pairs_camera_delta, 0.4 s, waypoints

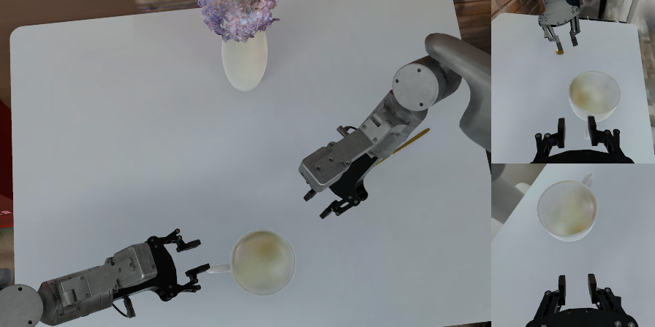R 114 56 923, -44 63 64, -65 -72 25, 29. L -75 137 885, 82 -20 54, 37 90 -24, 30. Camera 1010, 0 -25 -97

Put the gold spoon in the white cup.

R: position x=+88 y=-60 z=+32 rotation rx=+9.1 ry=+9.7 rz=+1.3 grip=+1 | L: position x=-67 y=-25 z=-4 rotation rx=+0.8 ry=+1.9 rz=-0.2 grip=-1
